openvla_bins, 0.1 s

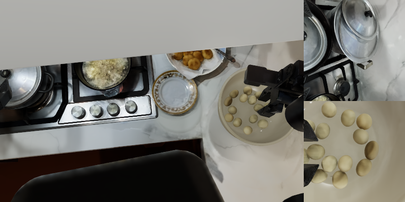R 359 15 844, -3 31 95, 25 -92 30, 38. L -398 -62 642, 12 -67 73, 99 15 -3, 103. Camera 874, 0 -21 -98

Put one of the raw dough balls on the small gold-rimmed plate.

128 128 129 128 128 128 92 128 128 128 128 128 128 255
